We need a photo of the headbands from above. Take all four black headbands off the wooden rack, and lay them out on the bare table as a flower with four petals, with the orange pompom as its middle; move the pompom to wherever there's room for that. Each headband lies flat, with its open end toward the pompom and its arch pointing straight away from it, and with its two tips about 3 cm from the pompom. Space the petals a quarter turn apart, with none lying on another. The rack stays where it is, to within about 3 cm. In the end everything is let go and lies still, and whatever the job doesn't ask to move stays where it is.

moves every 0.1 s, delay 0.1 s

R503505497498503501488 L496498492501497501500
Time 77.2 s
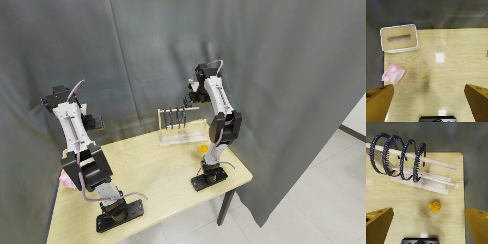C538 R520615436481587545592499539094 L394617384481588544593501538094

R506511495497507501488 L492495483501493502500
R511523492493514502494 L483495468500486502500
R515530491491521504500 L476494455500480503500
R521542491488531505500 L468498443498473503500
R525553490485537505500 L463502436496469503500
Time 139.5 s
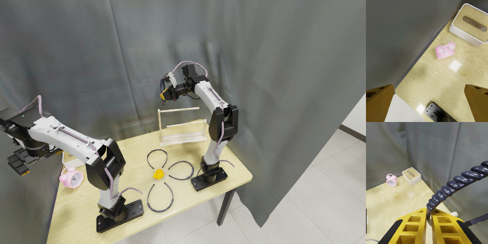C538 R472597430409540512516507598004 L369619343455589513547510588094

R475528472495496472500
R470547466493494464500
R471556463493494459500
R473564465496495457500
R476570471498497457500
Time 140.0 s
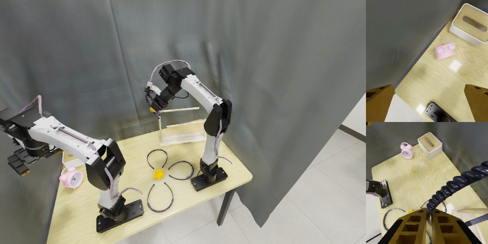C538 R459612407437576489503517599004 L369619343455589513547510588094

R480578480501500457500
R482581485503500458500
R485579488506500462500
R487576487509499465500
R494572491510498468500
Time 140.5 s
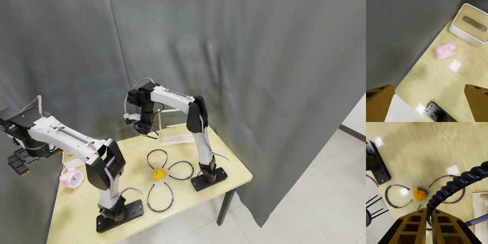C538 R450642394485598484502516599004 L369619343455589513547510588094

R500572495509497470500
R501567491510495474500
R500563482510493477500
R495556464511491481500
R490552453513490486500
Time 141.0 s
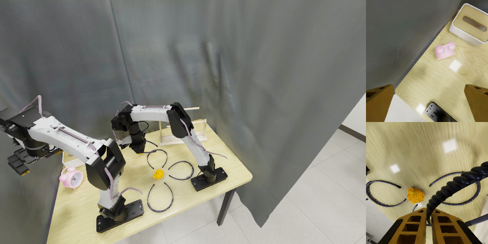C538 R446665385515599493494508600004 L369619343455589513547510588094

R491547449514491489500
R494543451514493491500
R498539461513496494500
R499535468513497496500
R502530478511498497500
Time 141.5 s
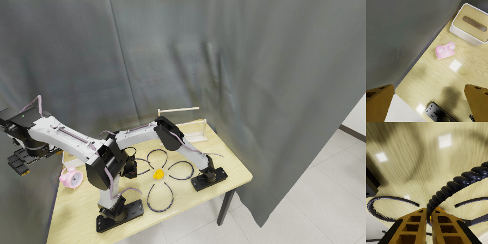C538 R440678361519598507479497598004 L369619343455589513547510588094

R505530485510499496500
R506531493509500496500
R507533497508500495500
R508532501507501496500
R508530504507501496500
